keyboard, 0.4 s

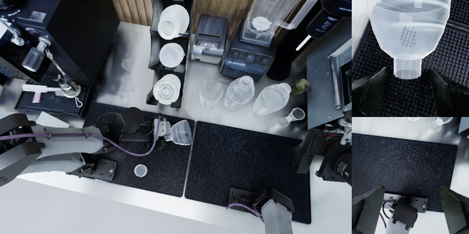R 329 458 62, 5 77 64, 100 0 -9, 85. L -39 713 160, 85 52 7, 10 -2 -100, 67. Camera 740, 0 95 32, 100 0 0

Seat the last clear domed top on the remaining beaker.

L> d1 f2 x1
